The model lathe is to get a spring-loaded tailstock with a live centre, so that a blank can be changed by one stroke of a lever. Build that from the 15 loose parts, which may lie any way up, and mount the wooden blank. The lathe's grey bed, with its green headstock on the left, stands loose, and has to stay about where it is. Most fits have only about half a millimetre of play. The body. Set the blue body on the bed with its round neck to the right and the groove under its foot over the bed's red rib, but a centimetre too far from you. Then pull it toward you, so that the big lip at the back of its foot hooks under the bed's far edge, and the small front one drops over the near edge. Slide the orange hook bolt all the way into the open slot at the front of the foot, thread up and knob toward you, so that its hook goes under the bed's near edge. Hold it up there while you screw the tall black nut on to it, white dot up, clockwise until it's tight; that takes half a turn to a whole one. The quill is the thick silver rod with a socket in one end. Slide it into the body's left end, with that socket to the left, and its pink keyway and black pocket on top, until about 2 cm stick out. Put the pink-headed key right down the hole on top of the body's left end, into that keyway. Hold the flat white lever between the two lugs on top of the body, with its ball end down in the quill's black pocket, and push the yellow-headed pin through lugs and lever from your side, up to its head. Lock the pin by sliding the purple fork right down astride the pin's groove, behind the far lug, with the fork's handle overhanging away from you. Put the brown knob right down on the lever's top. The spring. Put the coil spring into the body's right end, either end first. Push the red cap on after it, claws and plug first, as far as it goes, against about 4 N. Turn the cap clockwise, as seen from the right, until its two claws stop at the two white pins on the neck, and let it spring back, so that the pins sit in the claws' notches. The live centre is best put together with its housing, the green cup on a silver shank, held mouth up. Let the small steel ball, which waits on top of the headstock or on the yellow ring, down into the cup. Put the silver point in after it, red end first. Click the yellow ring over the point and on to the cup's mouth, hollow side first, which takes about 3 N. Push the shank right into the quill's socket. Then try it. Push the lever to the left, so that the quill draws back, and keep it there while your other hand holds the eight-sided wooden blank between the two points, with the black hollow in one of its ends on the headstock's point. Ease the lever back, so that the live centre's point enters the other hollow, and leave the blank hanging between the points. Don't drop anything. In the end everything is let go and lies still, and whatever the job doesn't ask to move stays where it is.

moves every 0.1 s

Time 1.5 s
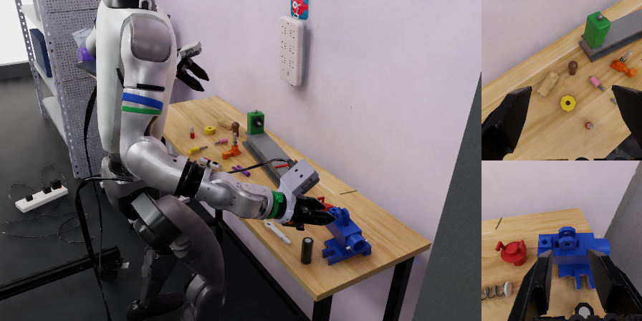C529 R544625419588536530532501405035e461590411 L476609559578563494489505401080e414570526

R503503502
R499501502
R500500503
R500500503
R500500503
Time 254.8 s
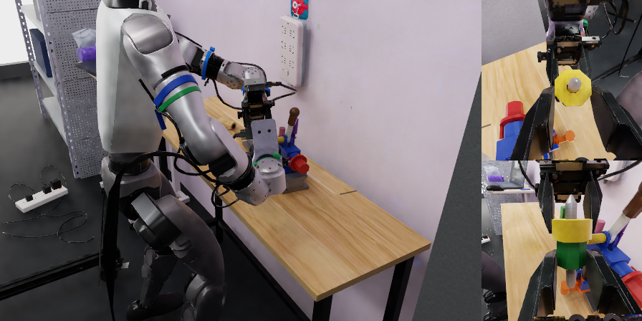C529 R512614471493509599599490508026e488582411 L512608471509540409401510494033e466576523

R502498500 L502498501
R502498500 L502498501
R502498500 L502498501
L501499501
hold
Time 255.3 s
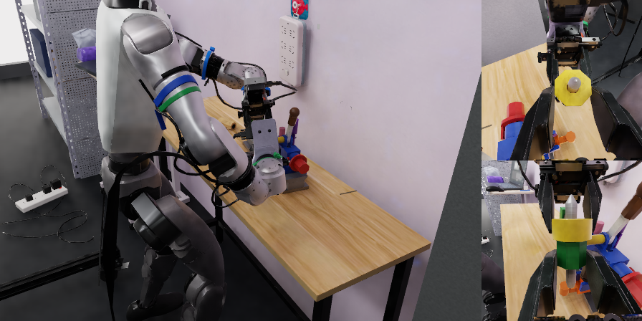C529 R512614471493508599599490507026e488582411 L513608471510540409401510494033e466576523

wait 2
L500500501501500500514
L500500501501500500511
L500500500501500500510
L499499497
L499499497
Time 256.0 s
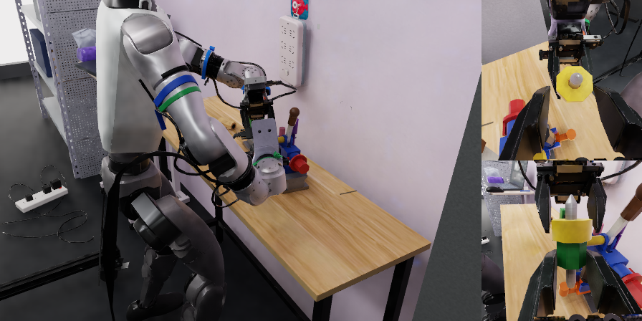C529 R512613471493508599599490507026e488582411 L513608471510540409401510493043e466575523

L499499498
L499498503
L498497509
L497492521
L497486528500501499500
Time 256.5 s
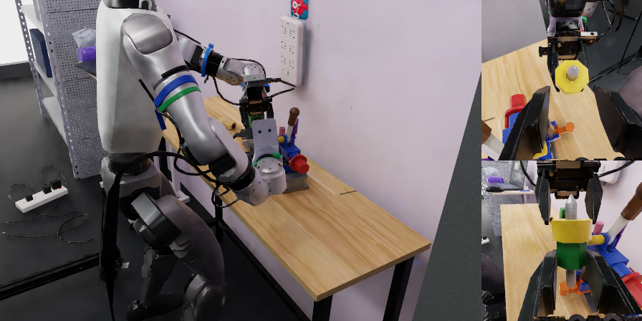C529 R512613471493508599599490507026e488582411 L512607476510542410401510494043e465574525

L497486526506506491500
L498487520512512483500
L496488519518517476500
L494488520521519474500
R499499503502503505490 L493487523523520474500
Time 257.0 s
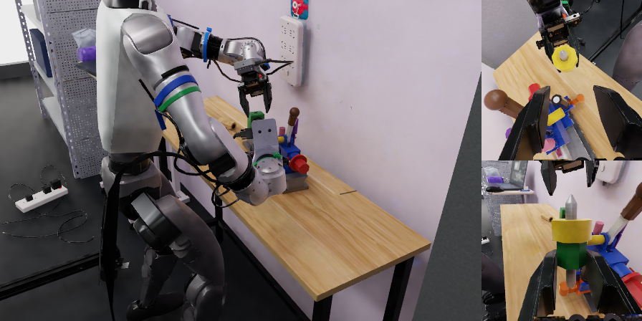C529 R512613471493508599599490507026e488582411 L511601484507556417407532514043e465568531

R499498507505506510490 L493485523523520473500
R497491527510511519490 L493484524523520473500
R497486546512515525490 L493482524523520472500
R494481561511514527490 L495481523523520472500
R493481566508512526490 L495482523523519472500
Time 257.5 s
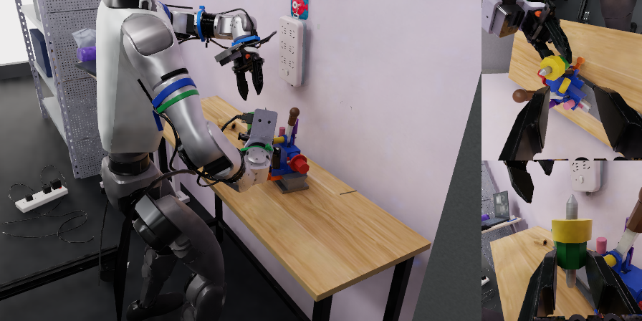C529 R513609487512496599598519489026e486584414 L508594496513579441439553558043e461559538

R493482559505509523490 L497484522523519472500
R493484552504508520490 L498485521523519472500
R495490533502506516490 L500488519523520472500
R496493521501505512490 L501490518523520472500
R497496509501502506490 L503496515524519472500
